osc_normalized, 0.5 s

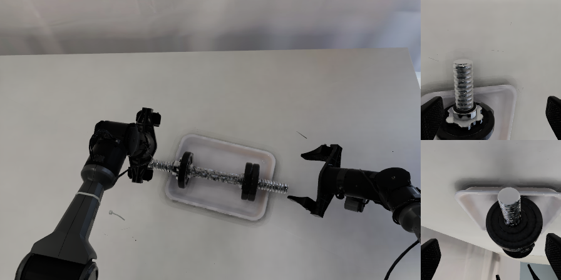R 381 -168 117, 36 61 -70, -92 37 -15, 99. L 459 184 141, 39 -8 -92, 90 -16 40, 98. Camera 68 32 953, 45 1 -89, -2 -100 -2

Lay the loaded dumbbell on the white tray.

[0.000, 0.000, 0.000, 0.000, 0.000, 0.000, -0.99, 0.000, -0.001, 0.003, 0.000, 0.000, 0.000, -0.99]
